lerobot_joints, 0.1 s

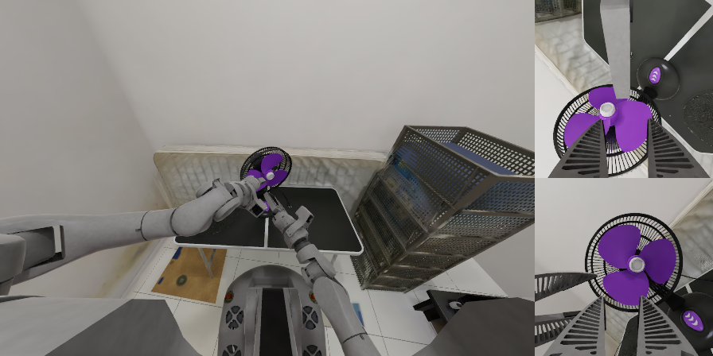R joints -98 3 -12 -105 39 -2 18, 380 8 306, 91 42 -1, 27 -59 -76, 54. L joints 31 61 77 -142 76 34 -62, 404 67 354, 79 -21 -57, -28 71 -65, 67. Base. Camera -108 24 811, 78 0 -62, 0 -100 0
{"right_j1.pos": -98.5, "right_j2.pos": 3.5, "right_j3.pos": -12.3, "right_j4.pos": -105.1, "right_j5.pos": 38.5, "right_j6.pos": -2.2, "right_j7.pos": 17.8, "right_grip.pos": 45, "left_j1.pos": 30.9, "left_j2.pos": 61.1, "left_j3.pos": 77.2, "left_j4.pos": -141.8, "left_j5.pos": 76.1, "left_j6.pos": 34.5, "left_j7.pos": -62.4, "left_grip.pos": 56, "forward.pos": 0.0, "left.pos": 0.0, "turn_left.pos": 0.0}

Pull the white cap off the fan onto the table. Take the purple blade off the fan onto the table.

{"right_j1.pos": -98.5, "right_j2.pos": 3.5, "right_j3.pos": -12.3, "right_j4.pos": -105.1, "right_j5.pos": 38.5, "right_j6.pos": -2.2, "right_j7.pos": 17.8, "right_grip.pos": 45, "left_j1.pos": 30.9, "left_j2.pos": 61.1, "left_j3.pos": 77.2, "left_j4.pos": -141.8, "left_j5.pos": 76.1, "left_j6.pos": 34.5, "left_j7.pos": -62.4, "left_grip.pos": 56, "forward.pos": 6.6, "left.pos": -6.4, "turn_left.pos": 0.4}
